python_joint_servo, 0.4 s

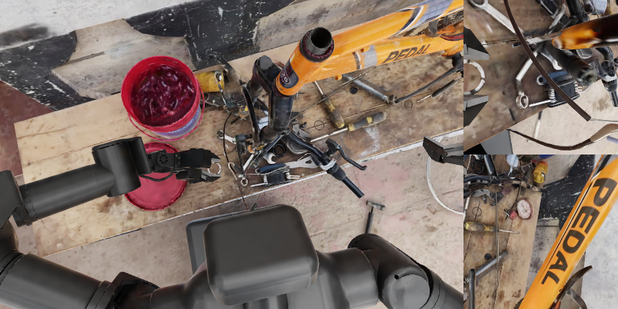R joints 70 -46 -116 -137 -90 70 34, 254 -436 336, 74 31 -60, 37 -93 -3, 107. L joints 77 124 49 -129 55 14 -22, 285 51 61, -12 -69 -72, -98 17 0, 39. Camera 165 24 969, 16 -3 -99, -19 -98 0
right.servo_j([1.220, -0.797, -2.017, -2.397, -1.572, 1.221, 0.589])
right.gripper.move(0.107)
left.servo_j([1.338, 2.171, 0.848, -2.260, 0.963, 0.244, -0.382])
left.gripper.move(0.039)

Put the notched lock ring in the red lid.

left.servo_j([1.360, 1.826, 0.888, -2.336, 0.728, 0.386, -0.569])
left.gripper.move(0.000)
